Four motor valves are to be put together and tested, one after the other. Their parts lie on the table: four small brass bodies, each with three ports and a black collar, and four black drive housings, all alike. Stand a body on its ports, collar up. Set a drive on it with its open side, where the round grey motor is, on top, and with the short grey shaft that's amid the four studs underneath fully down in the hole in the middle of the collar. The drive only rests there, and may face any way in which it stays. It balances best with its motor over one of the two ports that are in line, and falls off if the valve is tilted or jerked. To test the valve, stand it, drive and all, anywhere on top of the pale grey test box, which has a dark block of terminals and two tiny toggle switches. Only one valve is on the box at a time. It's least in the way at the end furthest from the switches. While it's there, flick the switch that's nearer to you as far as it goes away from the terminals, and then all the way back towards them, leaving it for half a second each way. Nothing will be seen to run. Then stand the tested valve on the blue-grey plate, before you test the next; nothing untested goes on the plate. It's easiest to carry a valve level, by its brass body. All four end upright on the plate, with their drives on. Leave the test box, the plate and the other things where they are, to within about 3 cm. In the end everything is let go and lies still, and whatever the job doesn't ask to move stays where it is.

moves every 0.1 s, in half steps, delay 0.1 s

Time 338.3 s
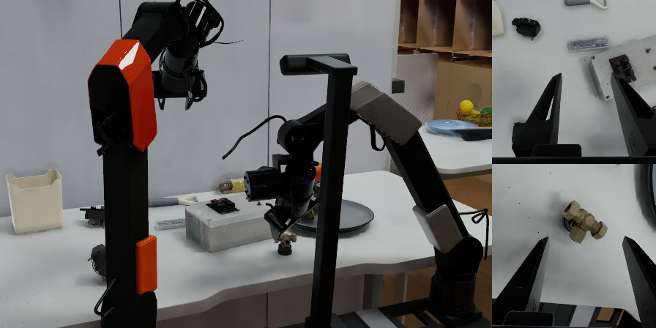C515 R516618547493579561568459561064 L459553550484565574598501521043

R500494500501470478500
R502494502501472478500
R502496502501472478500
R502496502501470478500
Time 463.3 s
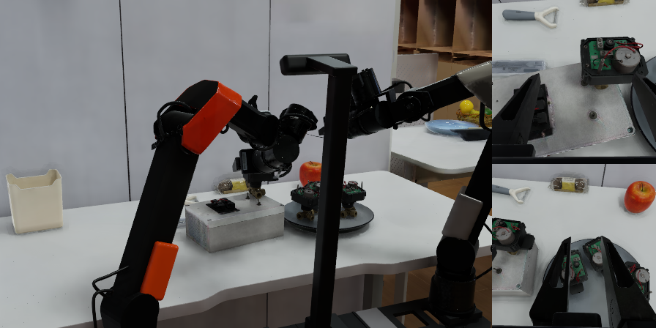C515 R540575592453535581587501550026 L498593581471543586595501532082

R434544484498498498493 L435460472488504497500
R436544482498498498495 L435462468489504496500
R438546476 L436464464487504495500
R440548473 L438468458487504495500
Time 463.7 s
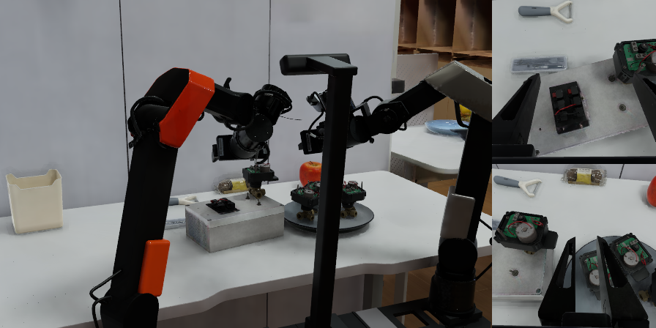C515 R527583590453537580586502550018 L488586576475551582596502528082

R441548469 L439468458489504496500
R446550466502498498500 L442470455489504494500
R449548462 L443474451489504494500
R455548464 L449478452491504496500
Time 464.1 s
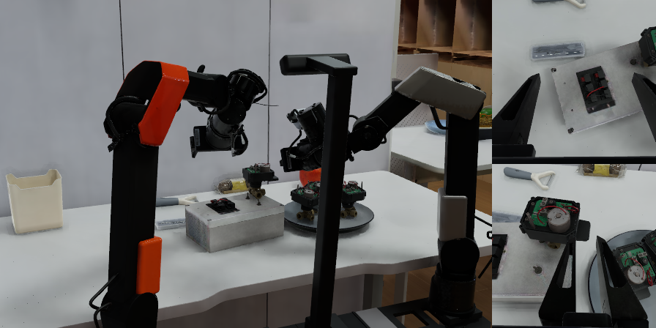C515 R517591585453536580587502550018 L478582568481560577597501523082

R469532475 L464482466495502497500
R476526478 L481490484
R480522479502500500500 L491498496
R480522477 L496502499
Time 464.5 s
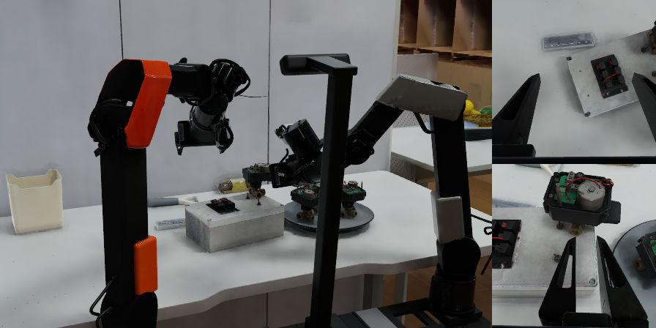C515 R510599580453536580586501550018 L471579562484564575598499521082

R484522480
R487516485502498500500
R488512487
R492512488
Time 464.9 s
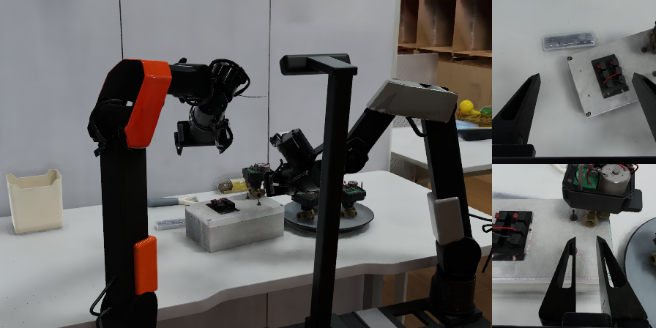C515 R507602576452535580586501551018 L471579562484564575598499521082

R492512488
R490512490
R492512490
R493506494
